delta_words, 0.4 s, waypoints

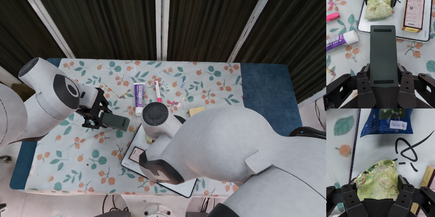R -8 829 222, 2 100 8, -21 9 -97, 62. L -209 755 269, 41 91 -11, -25 -1 -97, 43. Camera 853, 1 92 38, 100 -1 0

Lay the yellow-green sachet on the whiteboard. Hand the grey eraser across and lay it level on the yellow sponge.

R right 0 tipaway 0 close 39 L right 8 up 2 near 5 ccw 14 close 39
